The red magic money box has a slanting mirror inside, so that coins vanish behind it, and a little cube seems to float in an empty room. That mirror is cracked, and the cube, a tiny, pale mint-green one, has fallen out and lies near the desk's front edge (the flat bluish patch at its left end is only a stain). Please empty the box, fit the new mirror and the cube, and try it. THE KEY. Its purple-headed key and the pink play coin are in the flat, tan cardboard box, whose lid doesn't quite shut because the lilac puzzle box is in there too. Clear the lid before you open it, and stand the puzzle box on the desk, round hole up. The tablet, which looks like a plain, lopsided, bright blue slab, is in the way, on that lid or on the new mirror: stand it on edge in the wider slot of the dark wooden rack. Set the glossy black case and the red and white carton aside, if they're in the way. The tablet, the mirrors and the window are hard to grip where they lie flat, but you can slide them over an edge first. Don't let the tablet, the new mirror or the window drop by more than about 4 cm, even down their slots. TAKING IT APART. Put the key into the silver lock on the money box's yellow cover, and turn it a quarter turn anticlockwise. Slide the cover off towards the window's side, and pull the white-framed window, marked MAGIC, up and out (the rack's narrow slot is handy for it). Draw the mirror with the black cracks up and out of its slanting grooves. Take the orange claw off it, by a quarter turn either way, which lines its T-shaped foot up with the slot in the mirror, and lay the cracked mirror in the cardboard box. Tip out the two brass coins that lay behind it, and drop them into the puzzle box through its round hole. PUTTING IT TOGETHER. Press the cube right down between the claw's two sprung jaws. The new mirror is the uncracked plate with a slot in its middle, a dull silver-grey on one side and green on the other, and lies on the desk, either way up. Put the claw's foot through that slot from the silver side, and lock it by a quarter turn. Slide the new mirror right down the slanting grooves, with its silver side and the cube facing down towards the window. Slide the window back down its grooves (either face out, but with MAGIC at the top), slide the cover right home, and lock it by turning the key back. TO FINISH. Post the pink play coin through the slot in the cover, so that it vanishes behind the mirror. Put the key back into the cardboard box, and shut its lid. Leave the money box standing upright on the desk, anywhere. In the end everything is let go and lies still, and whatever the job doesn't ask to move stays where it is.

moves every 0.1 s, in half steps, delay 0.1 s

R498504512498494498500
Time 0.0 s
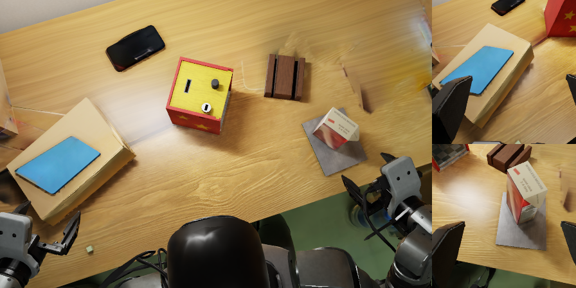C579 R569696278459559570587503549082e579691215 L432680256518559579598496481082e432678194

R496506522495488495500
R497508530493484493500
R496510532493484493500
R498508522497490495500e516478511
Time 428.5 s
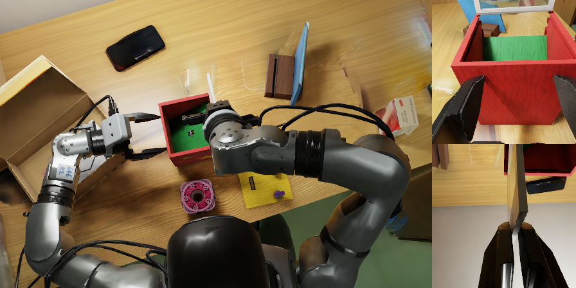C579 R500677300488581558403501478004e551632267 L474707294593527523524500403059e430682239

R500504500
hold
R498504498
R498504500
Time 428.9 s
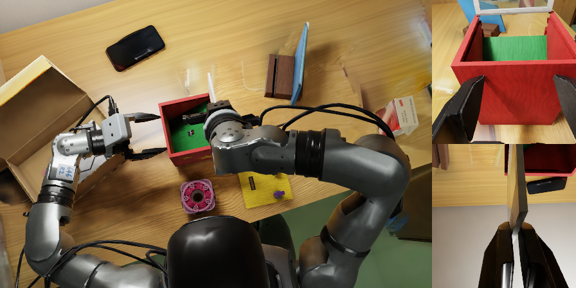C579 R500678300488581558402501478004e551632267 L474707294593527523524500403059e430682239

R498504500
R498506500
R500508498
R500510498
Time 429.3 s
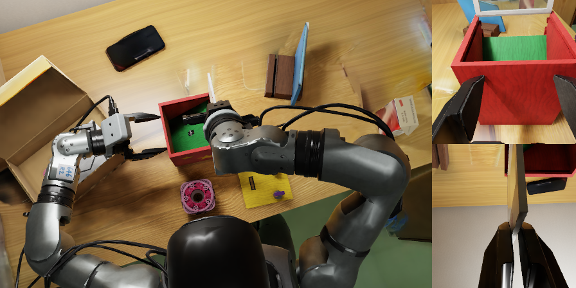C579 R500678300487581558402501478004e551632267 L474707294593527523524500403059e430682239

R500510500
R498508500
R498508500
R498510498
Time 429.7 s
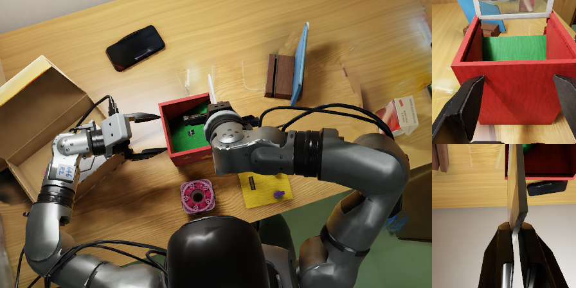C579 R500680300488581558402501478004e551633268 L474707294593527523524500403059e430682239

R498510498
R498510498
R498510498
R498510500
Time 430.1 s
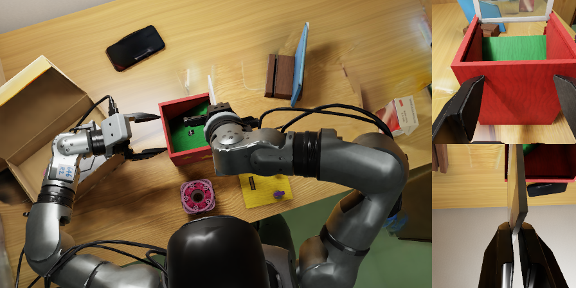C579 R500681300487581558402501478004e551633268 L474707294593527523524500403059e430682239

R500508500
R500508500
R500510498
R498510498
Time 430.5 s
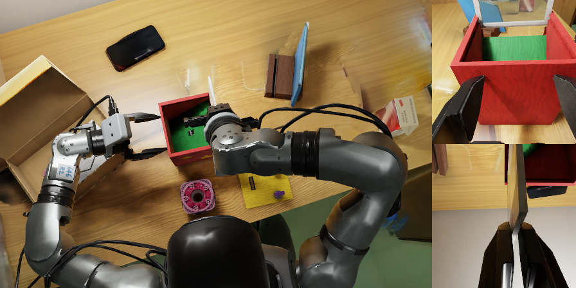C579 R500682300487581558402501478004e551633269 L474707294593527523524500403059e430682239

R498508498
R498506498
R498502498
hold
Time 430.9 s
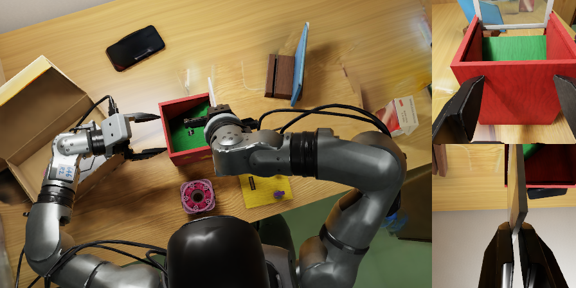C579 R500683300487581558402501478004e551634269 L474707294593527523524500403059e430682239

hold
R500510500
R500518500
R500522500
R500522498
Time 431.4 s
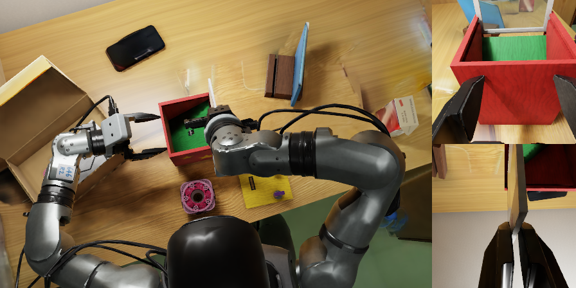C579 R500685300487581558402501478004e550635269 L474707294593527523524500403059e430682239

R500522498
R500522500
R500522500
R500522500
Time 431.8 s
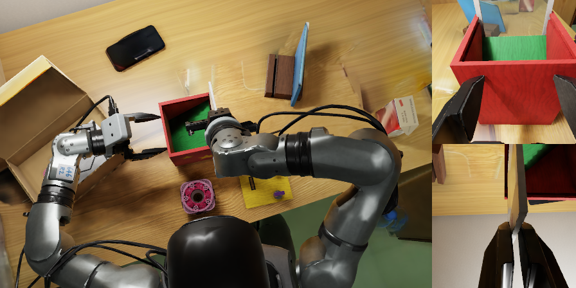C579 R500689300487581558402501478004e550636271 L474707294593527523524500403059e430682239

R500522500
R500522500
R500522500
R500520498
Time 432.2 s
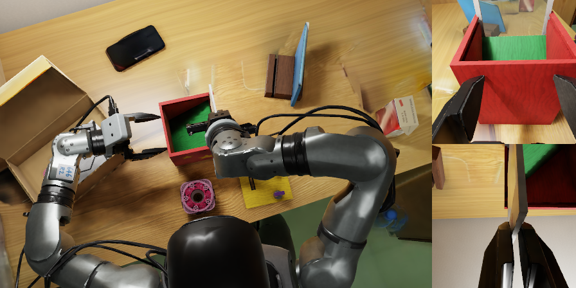C579 R500693300487581557402501478004e549638272 L474707294593527523524500403059e430682239

R500520498
R498520498
R498522500
R500522500
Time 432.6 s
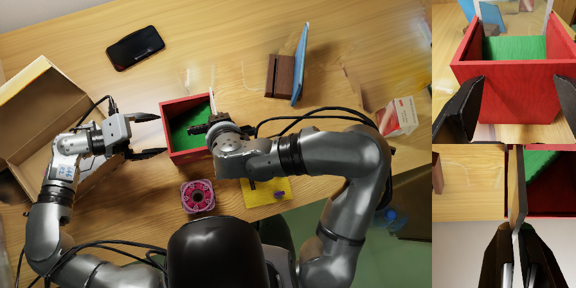C579 R500697300488581558402501478004e548640273 L474707294593527523524500403059e430682239

R500522500
R500522498
R500520498
R500518498
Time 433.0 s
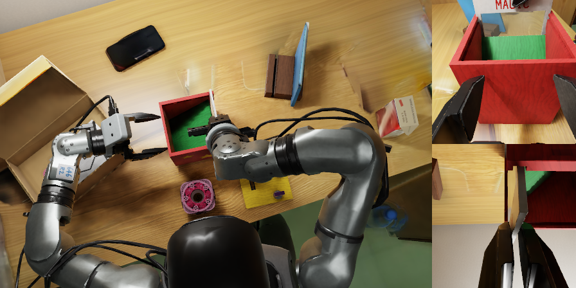C579 R500701300487581558402500478004e547642275 L474707294593527523524500403059e430682239

R500518498
R500516498
R498514498
R498514498
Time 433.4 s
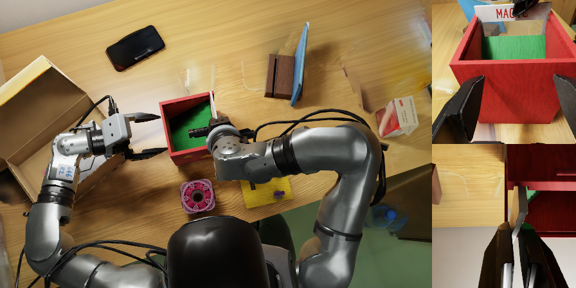C579 R500704300487581558402500478004e546644276 L474707294593527523524500403059e430682239

R500512498
R500512498
R498510498
R498510498
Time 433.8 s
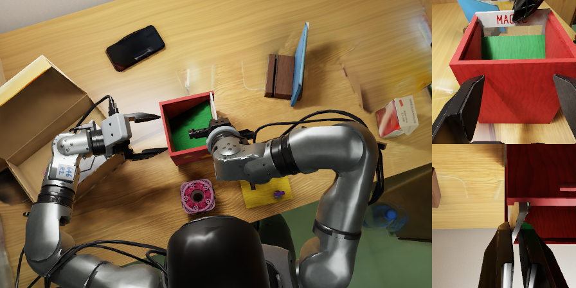C579 R500706300487581558402500478004e546645276 L474707294593527523524500403059e430682239

R498506498
R500506498
R500508498
R498510498
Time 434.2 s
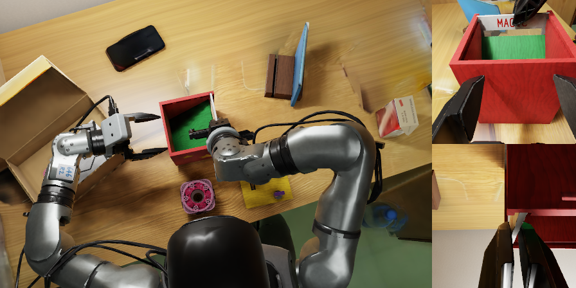C579 R500707300487581558402500478004e545646277 L474707294593527523524500403059e430682239

R499510496
R498508498
R498508498
R498508498
